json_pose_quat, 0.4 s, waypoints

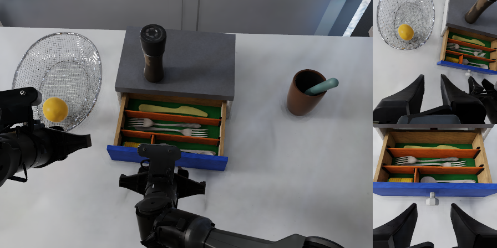R 316 38 94, 68 -4 -73, -6 -100 -1, 49. L 303 224 247, 54 -10 -83, 7 -98 17, 25. Camera 5 7 861, 49 -1 -87, 2 -100 3
{"right": {"position": [0.316, 0.038, 0.094], "rotation": [0.009, 0.929, -0.030, 0.369], "gripper": 0.049}, "left": {"position": [0.303, 0.224, 0.247], "rotation": [0.071, 0.956, 0.059, 0.279], "gripper": 0.025}}

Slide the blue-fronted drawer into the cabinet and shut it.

{"right": {"position": [0.336, 0.037, 0.041], "rotation": [0.013, 0.929, -0.032, 0.368], "gripper": 0.050}, "left": {"rotation": [0.070, 0.956, 0.058, 0.279], "gripper": 0.026}}
